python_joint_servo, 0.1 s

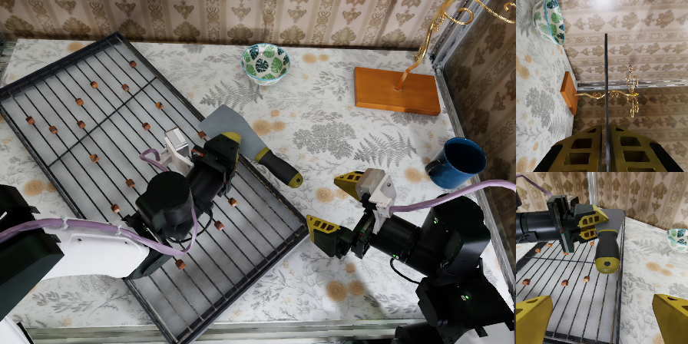R joints 7 34 17 -1 -41 -11, 226 -161 193, 61 75 -25, 77 -64 -2, 79. L joints -52 104 37 68 -17 -88, 347 -16 180, 85 -53 0, -1 -1 100, 2. Camera -11 -5 727, 47 -8 -88, -3 -100 7
right.servo_j([0.122, 0.601, 0.292, -0.018, -0.710, -0.200])
right.gripper.move(0.079)
left.servo_j([-0.903, 1.818, 0.645, 1.188, -0.288, -1.528])
left.gripper.move(0.002)

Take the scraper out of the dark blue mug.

right.servo_j([0.121, 0.574, 0.290, -0.014, -0.695, -0.186])
left.servo_j([-0.903, 1.829, 0.648, 1.162, -0.326, -1.549])
left.gripper.move(0.000)
